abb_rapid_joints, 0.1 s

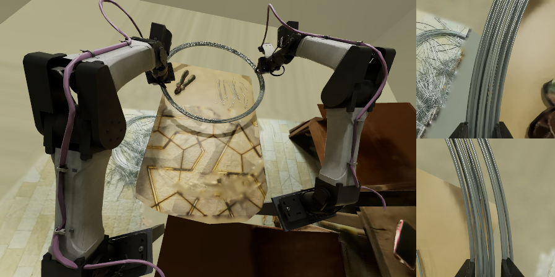R joints -6 143 124 -36 -7 -10, 619 -353 80, 58 5 -82, 11 -99 1, 16. L joints -21 144 125 -38 -16 -23, 588 131 82, 59 6 -80, 11 -99 0, 16. Camera 60 79 504, 44 -19 -88, -21 -97 11
T_ROB_R: MoveAbsJ [-5.8,142.9,124.1,-36.3,-6.5,-10.0], vmax, fine, tool0;
T_ROB_R: g_MoveTo 16.0;
T_ROB_L: MoveAbsJ [-20.9,143.5,124.8,-38.0,-15.5,-22.7], vmax, fine, tool0;
T_ROB_L: g_MoveTo 16.2;

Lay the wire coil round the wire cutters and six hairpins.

T_ROB_R: MoveAbsJ [-6.1,144.9,122.1,-35.0,-7.9,-8.9], vmax, fine, tool0;
T_ROB_R: g_MoveTo 0.0;
T_ROB_L: MoveAbsJ [-21.0,144.3,122.7,-37.4,-12.3,-23.1], vmax, fine, tool0;
T_ROB_L: g_MoveTo 0.0;
